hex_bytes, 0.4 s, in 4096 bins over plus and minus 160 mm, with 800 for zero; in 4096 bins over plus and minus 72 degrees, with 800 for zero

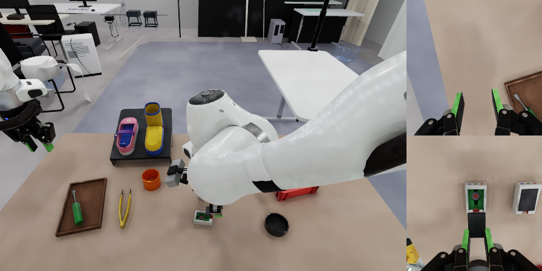R 48 535 366, 12 99 -1, 10 0 100, 25. L -504 466 534, 0 100 9, 100 0 0, 47. Camera 599, 1 61 79, 100 -1 0

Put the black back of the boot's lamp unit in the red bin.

50C9CC77D80482A87BFFA6ECA3886486F893704875
